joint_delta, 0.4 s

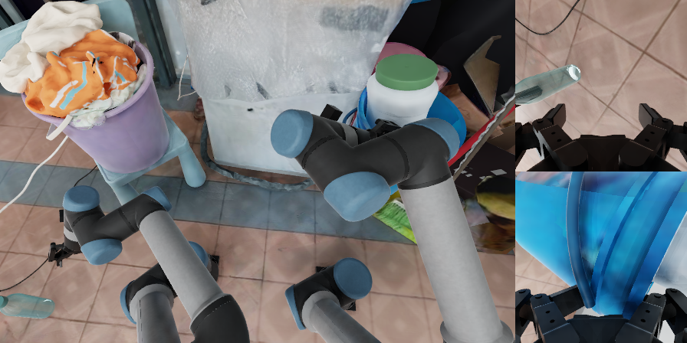R joints -149 -122 90 -48 -145 -5, 193 -215 584, 33 -76 -56, 49 -36 79, 24. L joints -135 -131 141 -100 -60 14, -33 576 209, -35 34 -87, 41 -78 -47, 85. Camera -183 33 1089, 51 3 -86, 10 -99 2

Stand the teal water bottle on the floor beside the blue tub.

R641549557597543740476 L628583535285500508500
